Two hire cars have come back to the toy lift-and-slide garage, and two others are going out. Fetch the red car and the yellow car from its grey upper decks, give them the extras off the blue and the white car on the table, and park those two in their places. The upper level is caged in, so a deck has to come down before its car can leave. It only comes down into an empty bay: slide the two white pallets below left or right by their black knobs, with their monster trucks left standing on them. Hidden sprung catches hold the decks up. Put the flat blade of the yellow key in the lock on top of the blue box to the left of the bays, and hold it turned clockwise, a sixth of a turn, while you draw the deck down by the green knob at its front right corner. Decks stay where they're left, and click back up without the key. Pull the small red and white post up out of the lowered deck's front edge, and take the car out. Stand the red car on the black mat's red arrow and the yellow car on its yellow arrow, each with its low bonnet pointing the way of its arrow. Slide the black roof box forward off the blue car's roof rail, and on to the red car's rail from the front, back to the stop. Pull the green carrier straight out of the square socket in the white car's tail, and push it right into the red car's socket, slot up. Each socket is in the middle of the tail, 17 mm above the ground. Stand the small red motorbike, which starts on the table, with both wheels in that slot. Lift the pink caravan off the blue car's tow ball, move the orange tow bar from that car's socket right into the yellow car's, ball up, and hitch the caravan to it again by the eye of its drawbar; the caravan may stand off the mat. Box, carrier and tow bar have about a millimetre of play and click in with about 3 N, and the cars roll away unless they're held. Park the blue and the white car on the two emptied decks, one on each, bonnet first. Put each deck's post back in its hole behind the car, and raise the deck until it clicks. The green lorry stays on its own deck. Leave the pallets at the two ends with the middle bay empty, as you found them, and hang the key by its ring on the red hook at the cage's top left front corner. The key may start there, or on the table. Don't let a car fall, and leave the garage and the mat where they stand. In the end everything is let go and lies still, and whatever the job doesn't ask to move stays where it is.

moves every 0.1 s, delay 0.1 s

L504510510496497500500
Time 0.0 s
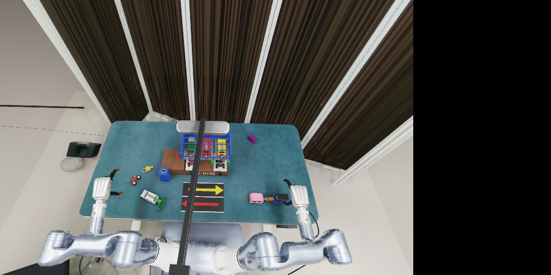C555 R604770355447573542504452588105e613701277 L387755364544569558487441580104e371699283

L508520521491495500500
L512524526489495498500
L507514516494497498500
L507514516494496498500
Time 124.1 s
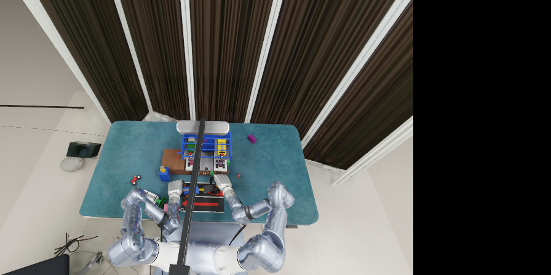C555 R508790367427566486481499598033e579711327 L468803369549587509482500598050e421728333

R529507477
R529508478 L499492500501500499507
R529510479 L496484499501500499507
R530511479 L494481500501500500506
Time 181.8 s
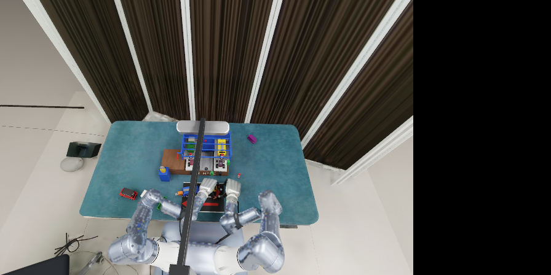C555 R525797367436574519529500596066e570727324 L515808369549586485530500595050e437731333

hold
hold
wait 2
L499501500500500500523
L499501500500500500523
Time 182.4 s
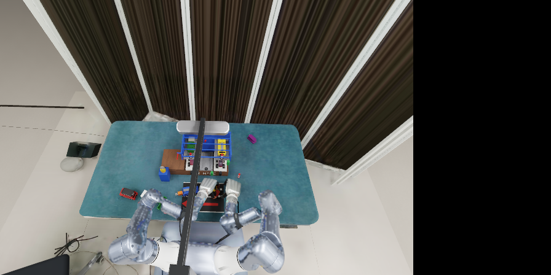C555 R525797367436574519529500596066e570727324 L515808369548586486530499595051e437731333

L499501500500500500511
L499501500500500500505
hold
hold
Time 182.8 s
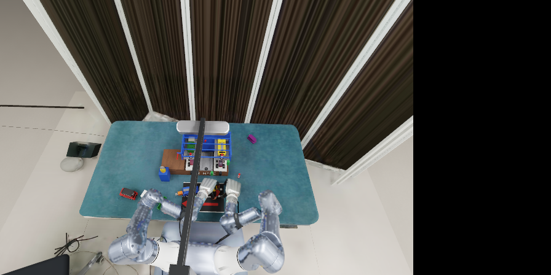C555 R525797367436574519529500596066e570727324 L515808369549586486530499595060e437731333

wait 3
L498492500
L497483501
L494478503
L490478503
R491502501 L483490502
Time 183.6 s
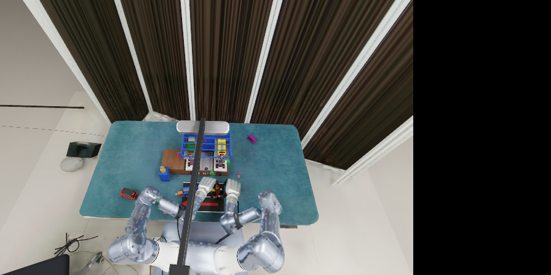C555 R525797367436574519529500596066e570727324 L512803369548587485530500595060e434728335

R483504501 L480501503e486493503
R480504500 L481506501e488495501
R485503499 L486503500
R492501500 L494500500
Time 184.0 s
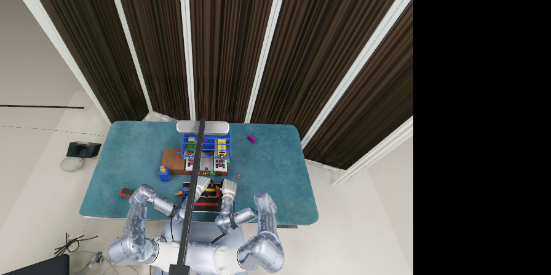C555 R519798368436574519529500596066e565729324 L504803369548586485529500596060e429725336

R495504500
R496507500 L502498500
R495508499 L502498500
R495507500 L502498500
